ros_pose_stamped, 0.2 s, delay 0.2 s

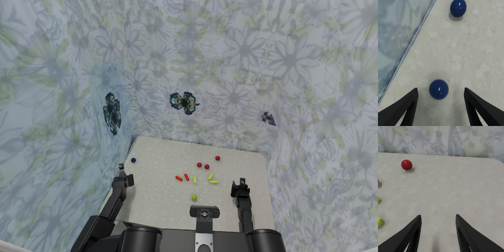R 434 -241 67, 92 -1 -40, -1 -100 -1, 44. L 433 449 61, 57 14 -81, 24 -97 0, 60. Camera -121 46 1162, 68 2 -73, 3 -100 1
right_pose: {position: {x: 0.4336, y: -0.2407, z: 0.0671}, orientation: {x: 0.836, y: -0.008, z: 0.549, w: 0.002}}
right_gripper: {position: 0.0440}
left_pose: {position: {x: 0.4331, y: 0.4494, z: 0.0611}, orientation: {x: -0.944, y: -0.112, z: -0.307, w: 0.038}}
left_gripper: {position: 0.0600}

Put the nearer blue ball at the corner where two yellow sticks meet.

right_pose: {position: {x: 0.4336, y: -0.2410, z: 0.0671}, orientation: {x: 0.836, y: -0.008, z: 0.548, w: 0.003}}
right_gripper: {position: 0.0445}
left_pose: {position: {x: 0.4339, y: 0.4555, z: 0.0263}, orientation: {x: -0.946, y: -0.121, z: -0.300, w: 0.039}}
left_gripper: {position: 0.0613}
